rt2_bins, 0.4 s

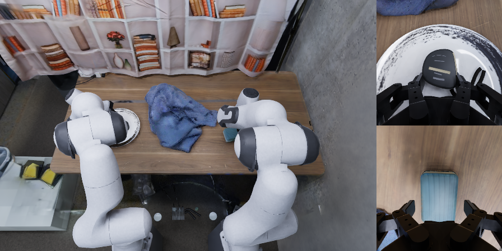R 518 -280 77, 0 0 -100, -97 -22 0, 85. L 583 384 28, -1 -50 -87, -100 0 1, 50. Camera -103 13 1193, 50 -2 -86, -2 -100 2

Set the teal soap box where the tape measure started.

0 128 127 100 126 129 123 1 128 130 132 128 128 128 0
